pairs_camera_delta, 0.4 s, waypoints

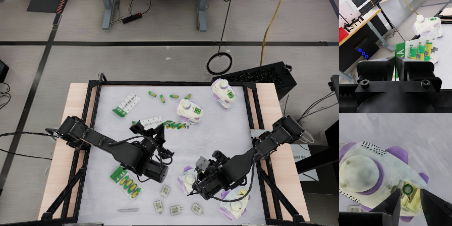R 140 247 840, -29 21 94, 59 -73 34, 20. L -28 50 773, 45 -66 61, 69 69 24, 1. Camera 1031, 1 -42 -91

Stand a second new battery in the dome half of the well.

R: position x=-45 y=-68 z=-35 rotation rx=-4.8 ry=-5.0 rz=+25.0 grip=-2 | L: position x=+0 y=+0 z=+0 grip=-1
